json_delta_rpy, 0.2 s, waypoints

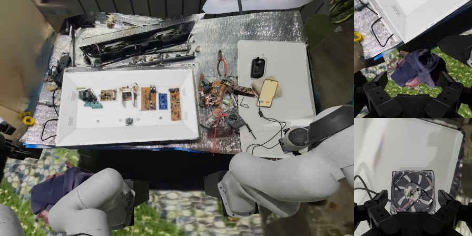R 170 -603 48, 7 -42 -91, -99 -17 0, 85. L 199 576 318, 4 3 -100, -57 -82 -4, 85. Camera 15 -3 1059, 32 -3 -95, -9 -100 0

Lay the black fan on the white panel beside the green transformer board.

{"right": {"position": {"x": -0.1, "y": -3.1, "z": -9.4}, "rotation": {"roll": -0.1, "pitch": 0.0, "yaw": 0.0}}, "left": {"position": {"x": 0.0, "y": -0.1, "z": 0.2}}}
